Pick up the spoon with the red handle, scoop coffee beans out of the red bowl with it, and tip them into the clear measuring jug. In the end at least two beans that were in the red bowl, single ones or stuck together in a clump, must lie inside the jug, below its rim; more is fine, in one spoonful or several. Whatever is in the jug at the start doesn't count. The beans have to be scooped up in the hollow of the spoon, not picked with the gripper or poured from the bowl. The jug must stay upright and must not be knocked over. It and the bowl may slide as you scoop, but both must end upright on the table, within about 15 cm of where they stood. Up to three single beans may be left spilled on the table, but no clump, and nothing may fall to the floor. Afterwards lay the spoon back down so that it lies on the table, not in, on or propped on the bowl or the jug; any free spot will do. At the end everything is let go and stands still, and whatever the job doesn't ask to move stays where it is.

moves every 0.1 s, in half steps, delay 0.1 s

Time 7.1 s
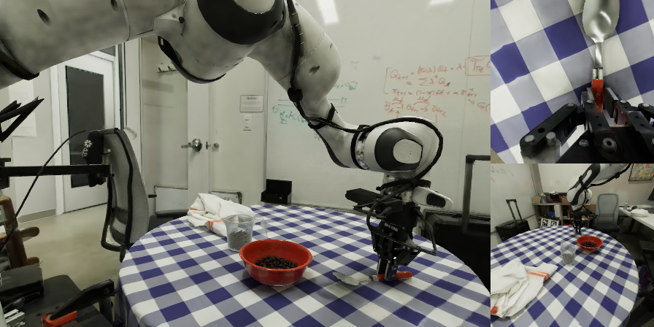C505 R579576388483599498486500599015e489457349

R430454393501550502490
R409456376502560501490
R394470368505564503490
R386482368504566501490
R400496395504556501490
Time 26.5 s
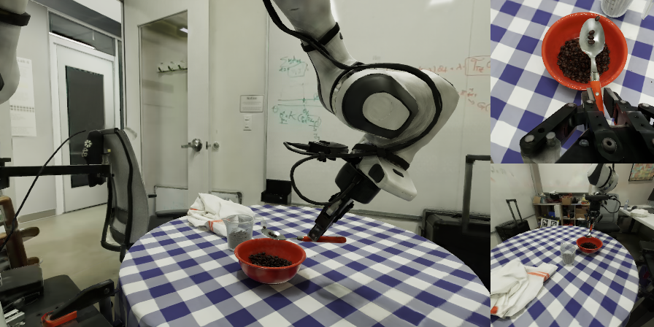C505 R537551383455583533559500581015e478424326

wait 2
R497492511
R494486524
R486480546499500498490
R480474562
R471474583499498496490
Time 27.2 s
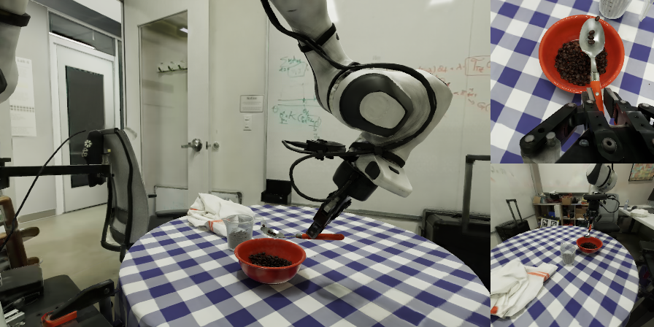C505 R536550387455583532558501581015e477423328

R467474597
R465480605501498496490
R464484608501498496490
R469490598
R476496590501498498490
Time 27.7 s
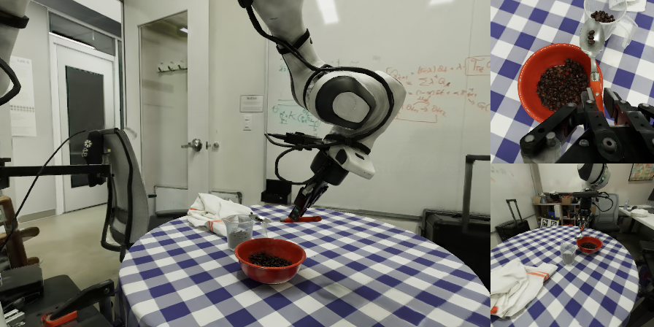C505 R528546407455584529556501583015e475423334

R483502573
R490506561
R498510538
R502510522
R505508511
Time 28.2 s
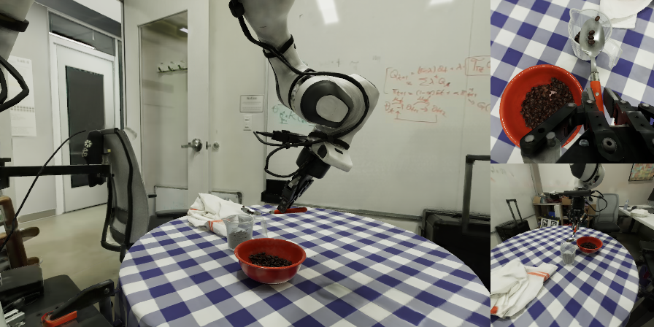C505 R525546416455585529555501583015e474424337

R507506509
R507506509
R506506507
R504506507
R502504506
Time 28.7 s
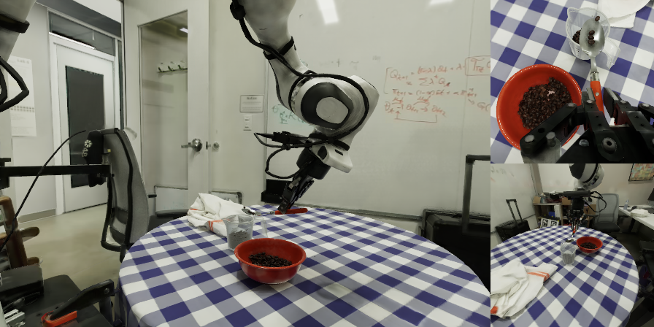C505 R526547416456585529556500583015e475425338

hold
hold
hold
hold
hold
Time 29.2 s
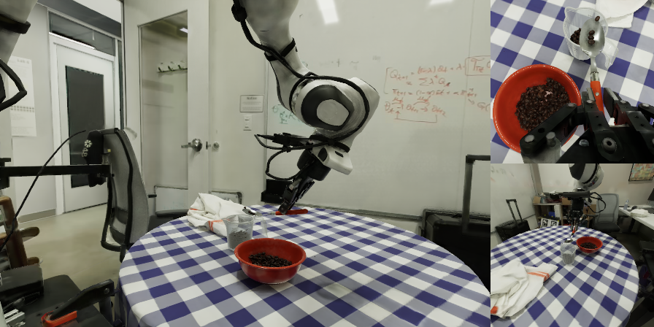C505 R526547417456584530556500583015e475425338

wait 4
R496492499496498493490
R491486498490498486490
R485476498482498474490
R475464499476498465490
R464454498471498456490
R457450495467498451490
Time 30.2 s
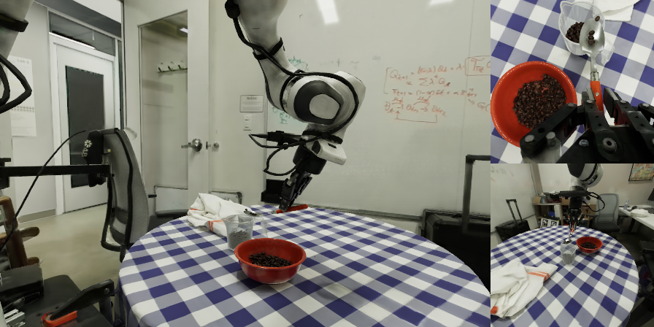C505 R526544420470593520555500584015e468421340

R454450492466498447490
R454454490466500447490
R450464493466500447490
R449470496467502449490
R450476500469502449490
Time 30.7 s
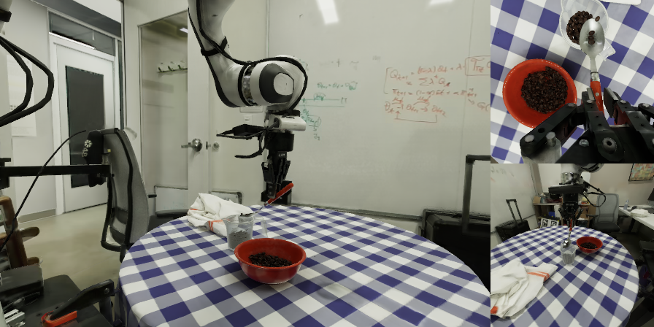C505 R519538423498600500554501584015e456414343

R453478503471500448490
R455476504471500448490
R455474504469500449490
R457472502467502451490
R459470503467502451490
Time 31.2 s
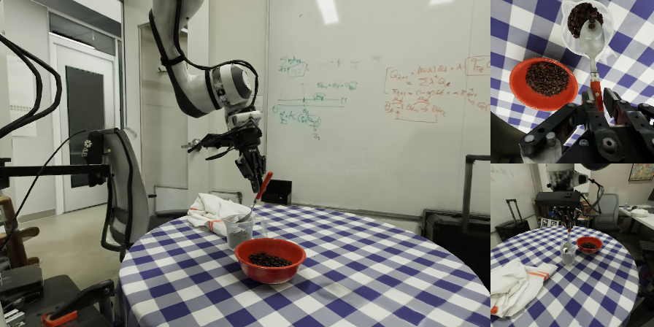C505 R508535427533592480553500585015e445412349

R471470506473502456490
R480476510477502461490
R493486506482502474490
R507492502487502485490
R514496498492500492490
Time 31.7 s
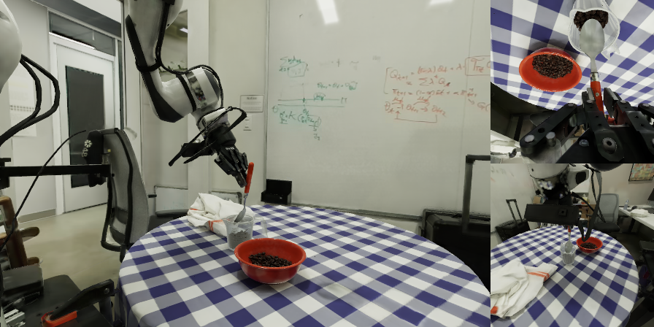C505 R502532429549582470554499584015e440413353

R517496495495500495490
R513494494495500497490
R509494495
R505496496
hold
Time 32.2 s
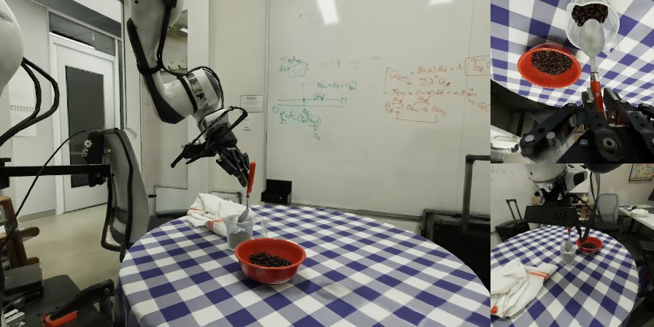C505 R505532429550581469555499584015e440414354

hold
hold
hold
hold
hold
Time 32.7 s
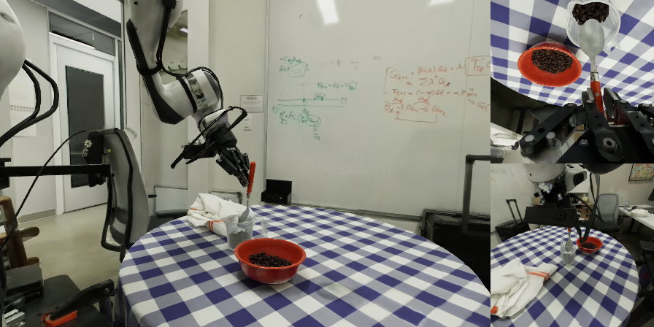C505 R505532429550580468554500584015e440414355

hold
hold
hold
R507486496504500507490
R514472492508500514490
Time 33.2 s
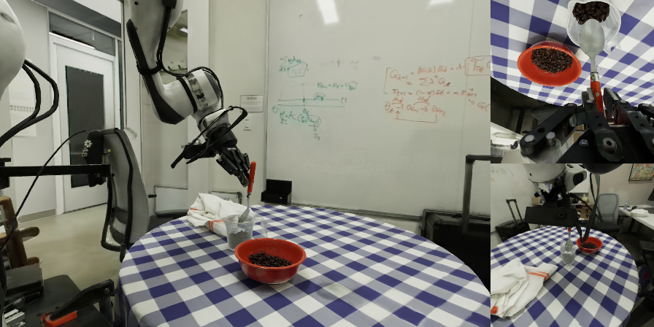C505 R505531429550580468554500584015e440414354

R525458487516502527490
R532448481523502537490
R547456483531502550490
R556470486536504554490
R565494496540504559490
